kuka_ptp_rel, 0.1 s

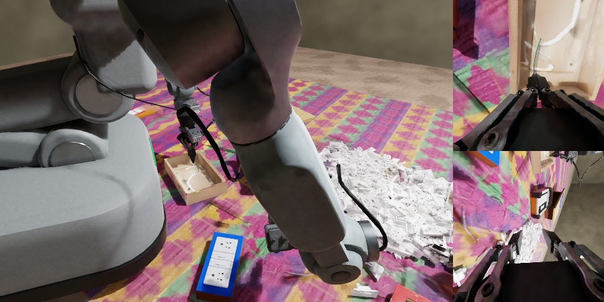R joints -31 19 -60 70 -70 20 50, 344 -326 170, 37 77 -51, 4 54 84, 44. L joints 28 -35 72 -102 -29 39 2, 194 183 25, 4 -17 -98, -98 -22 -1, 2. Camera -5 -793 663, 28 81 -51, 95 -32 0

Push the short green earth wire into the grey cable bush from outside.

L: PTP_REL {A1 0.14, A2 0.44, A3 -1.02, A4 -1.85, A5 -4.57, A6 1.34, A7 -3.29}
L: GRIP(0.0)
